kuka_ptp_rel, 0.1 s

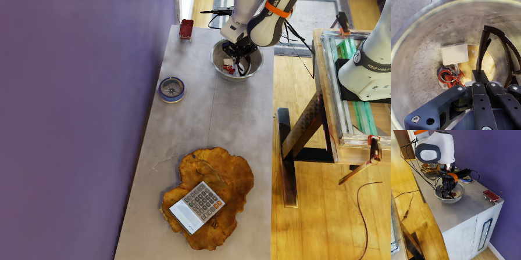R joints 4 21 -11 -147 18 168 -119, 423 -78 48, -1 0 -100, -99 -10 1, 2. Camera 531 664 899, 3 -45 -89, -100 -8 0

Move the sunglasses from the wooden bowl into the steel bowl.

PTP_REL {A1 -0.09, A2 -0.01, A3 0.06, A4 -0.03, A5 -0.01, A6 0.07, A7 -0.11}
GRIP(19.5)
